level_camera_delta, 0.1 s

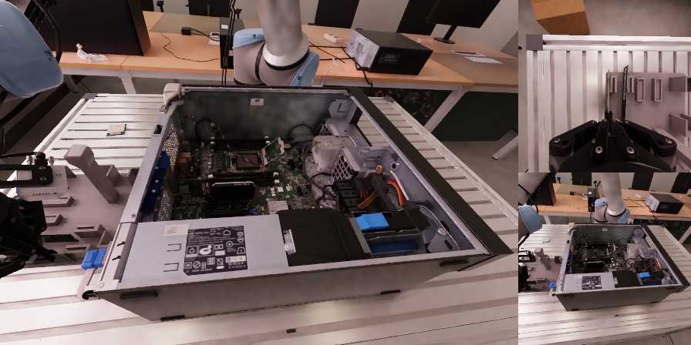R -316 349 123, -1 100 4, -10 -4 99, 2. Camera 389, 5 73 68, 100 -7 0

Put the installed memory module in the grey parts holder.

R500500500500500500512
